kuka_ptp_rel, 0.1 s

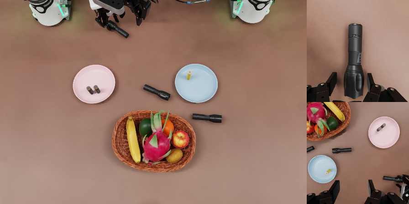R joints 53 8 -1 -85 1 93 81, 364 -48 438, 0 0 -100, -49 -87 0, 57. L joints -100 64 22 -58 -13 108 -136, 70 -194 21, 13 19 -97, 79 -62 -2, 60. Camera 856 33 1050, -33 -2 -94, 0 100 -2

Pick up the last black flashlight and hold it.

R: GRIP(58.1)
L: PTP_REL {A1 0.02, A2 0.11, A3 -0.02, A4 0.18, A5 0.01, A6 -0.07, A7 -0.04}
L: GRIP(59.7)
